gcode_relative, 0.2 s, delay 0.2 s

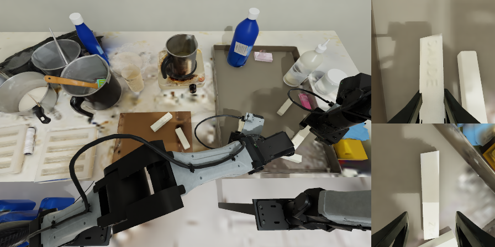R 242 -451 68, 12 -16 -98, -77 -63 1, 55. L 246 -217 42, 60 -22 -77, -33 -94 1, 24. Camera 53 -4 599, 42 -3 -91, -6 -100 0

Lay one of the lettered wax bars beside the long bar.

T1 G91 G1 X0.0 Y0.0 Z0.0 A0.0 B0.0 C0.0 S56.3
T2 G91 G1 X0.4 Y-0.1 Z0.2 A0.0 B0.0 C0.0 S0.0
